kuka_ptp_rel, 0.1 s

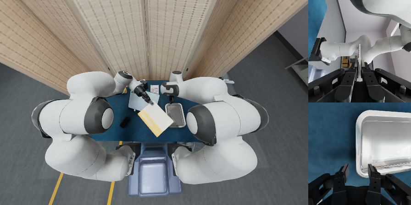R joints 6 23 3 -123 2 130 49, 492 -167 69, -28 0 -96, -96 -7 28, 40. L joints -4 23 1 -114 -55 62 12, 369 15 309, -73 -68 0, 0 1 100, 5. Camera 140 -15 884, 38 2 -93, 2 -100 -1

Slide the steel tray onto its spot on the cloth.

R: PTP_REL {A1 0.00, A2 0.10, A3 0.02, A4 0.17, A5 -0.12, A6 -0.20, A7 0.14}
R: GRIP(39.7)
L: GRIP(0.1)
